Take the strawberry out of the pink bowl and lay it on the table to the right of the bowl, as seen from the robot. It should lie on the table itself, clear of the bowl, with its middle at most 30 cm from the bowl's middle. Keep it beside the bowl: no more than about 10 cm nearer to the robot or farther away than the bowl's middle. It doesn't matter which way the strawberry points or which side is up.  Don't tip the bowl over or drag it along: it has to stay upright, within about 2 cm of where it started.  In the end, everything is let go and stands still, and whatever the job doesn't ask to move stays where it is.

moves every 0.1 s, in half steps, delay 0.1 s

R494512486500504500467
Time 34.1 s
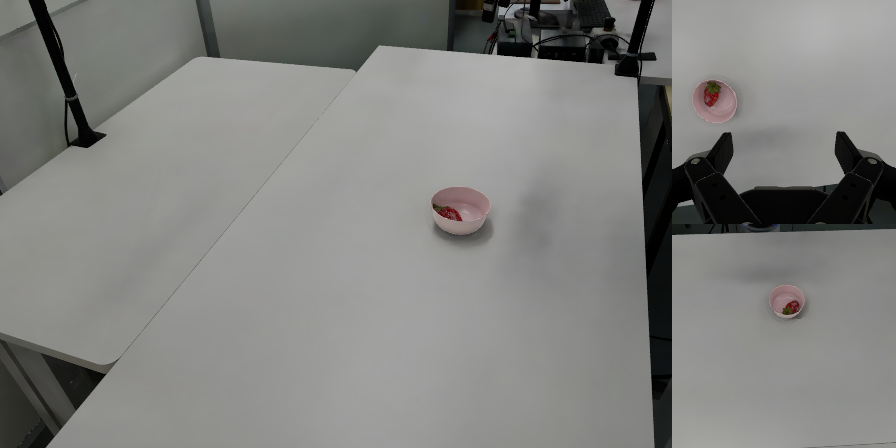C539 R570596518492600504552500585089e676545452

R485526472498508499467
R474546447498514499467
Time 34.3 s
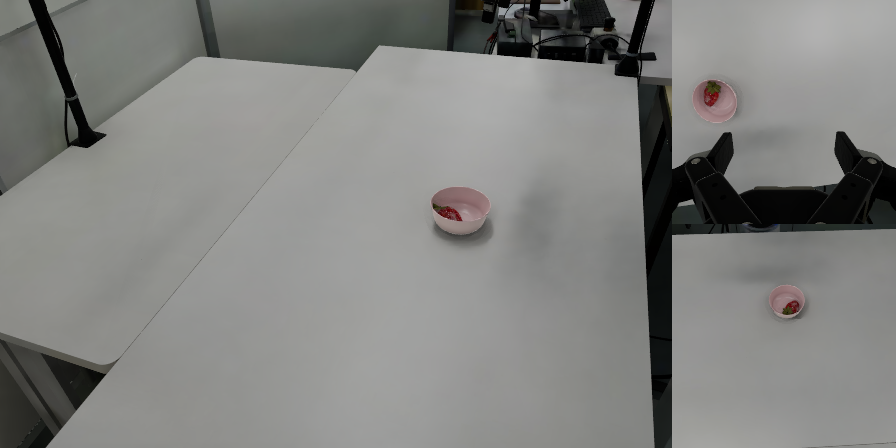C539 R570597518493600504553500585080e676545452

R464562431498518499484
R454584412499522497500
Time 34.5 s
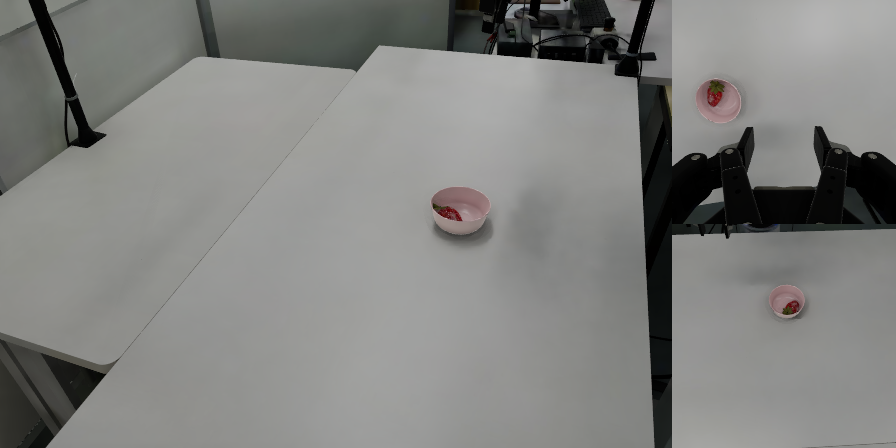C539 R568600514494600503555501583056e676545452

R450600399499522497500
R449612396501524498500
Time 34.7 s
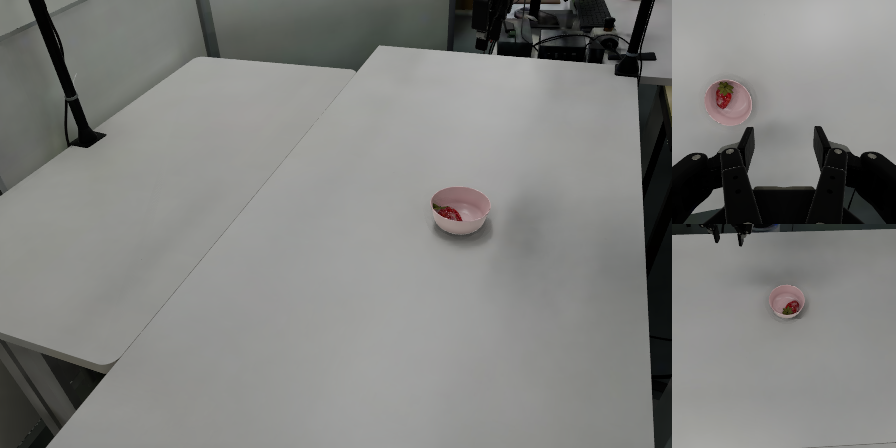C539 R563608504495600502560502580056e675545451

R451618397501524498500
R454622403501524498500
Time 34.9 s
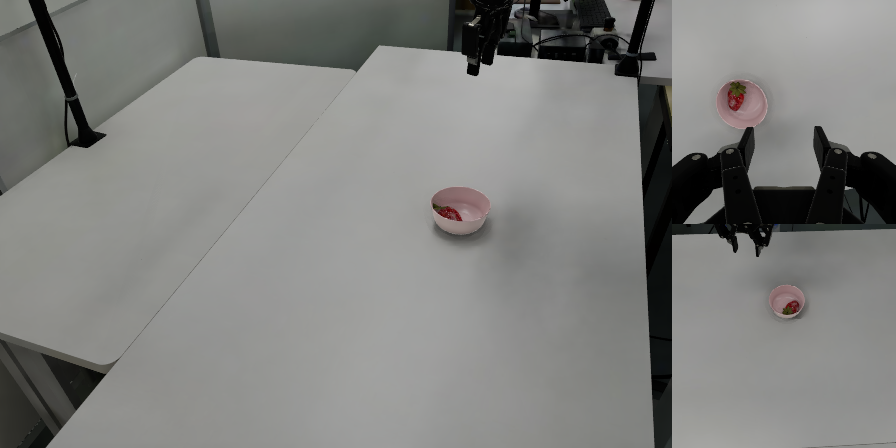C539 R559617495496600501565502576056e673545450

R457624410501524498500
R460630418504524497500
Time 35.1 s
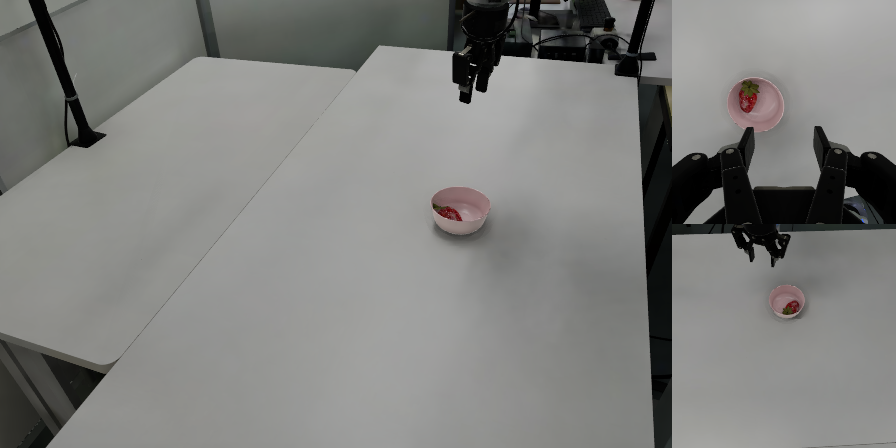C539 R555627488497600500569502572056e671546450

R462636423504524497500
R467632439504524497500
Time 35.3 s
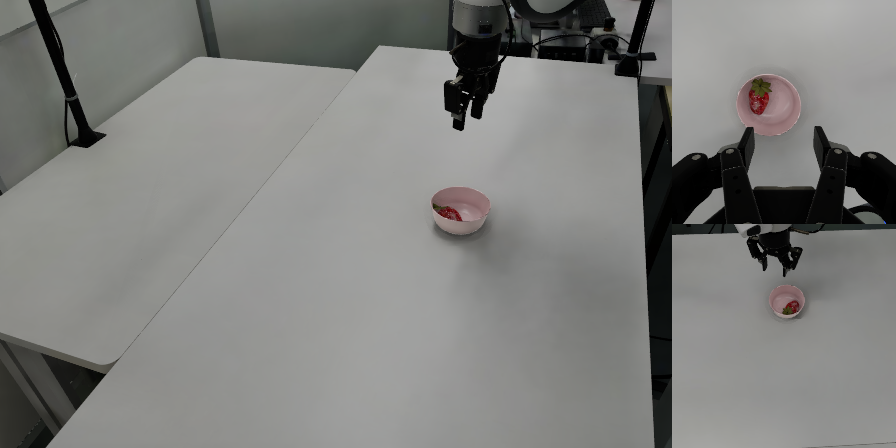C539 R552637481498600500573501568056e668547449

R473626452501524498500
R481606472501524498500
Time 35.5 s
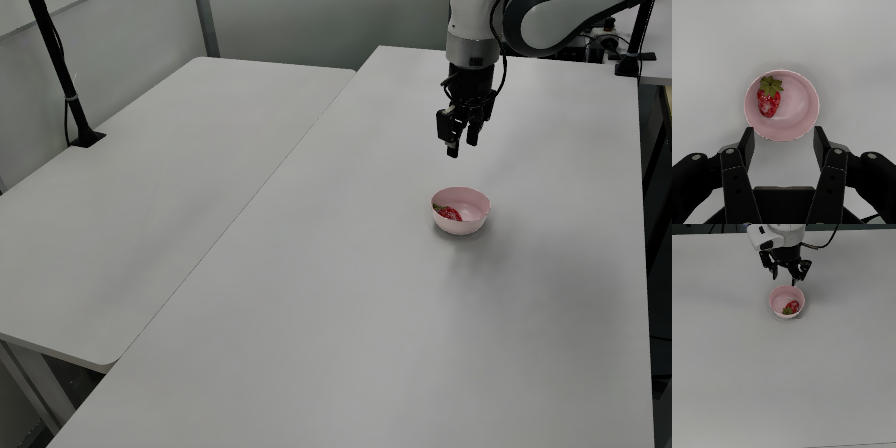C539 R550647476499600500577501564056e664548450

R487588486501524498500
R491560495501520498500
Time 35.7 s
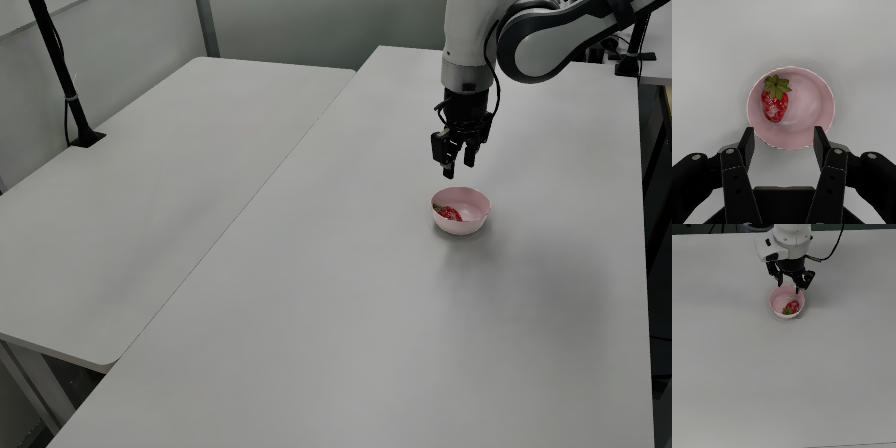C539 R549655474500600499580500560056e661550450

R494540499503518499500
R496518500502512501500
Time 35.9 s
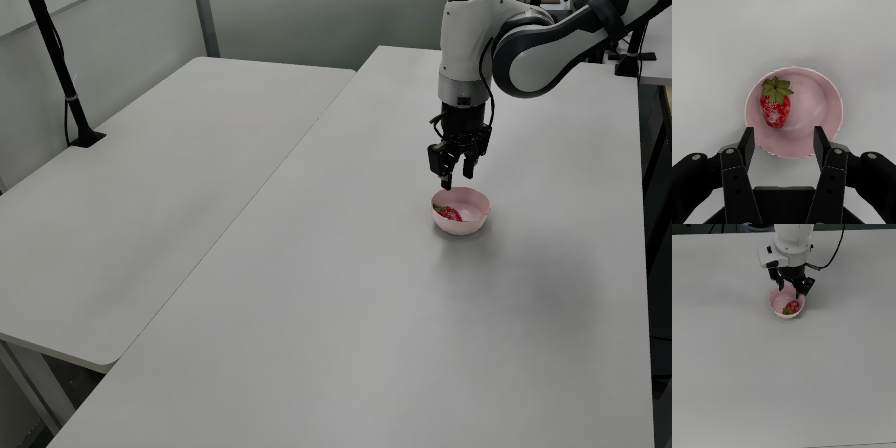C539 R549659474501600499583500556056e659551451

R496506500504508502500
R496500500504504502500
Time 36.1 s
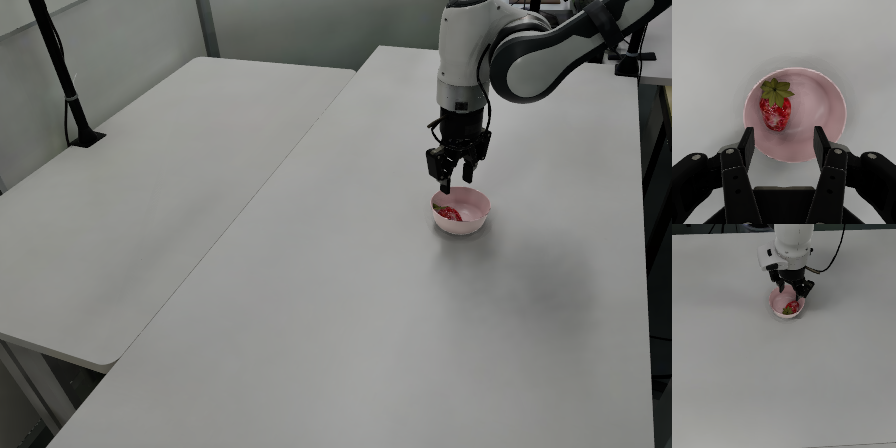C539 R549660474501600499584500555056e658551451

hold
hold
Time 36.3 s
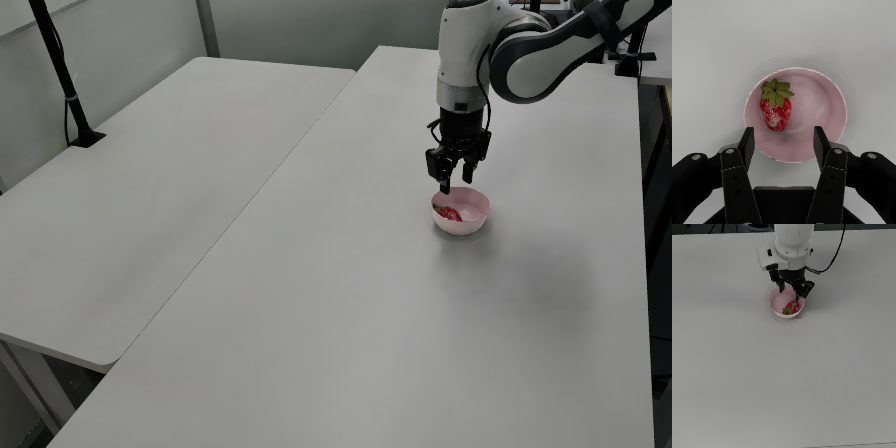C539 R549660474501600499584500554056e658551451

hold
hold
